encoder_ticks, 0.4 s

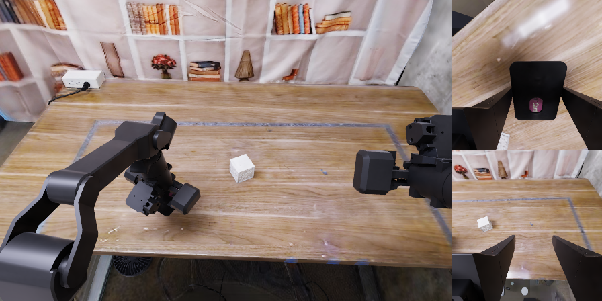R joints 0 69 73 -43 0 1, 350 -251 291, 78 0 -63, -1 -100 -2, 50. L joints -8 121 96 -59 2 -158, 423 179 56, 10 -5 -99, 51 86 1, 60. Camera 50 28 644, 68 1 -73, 2 -100 0
2045,2828,2876,1557,2044,2061,50,1952,3426,3141,1375,2071,252,60

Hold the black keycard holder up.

2045,2828,2876,1557,2044,2061,50,1951,3421,3140,1376,2073,266,20
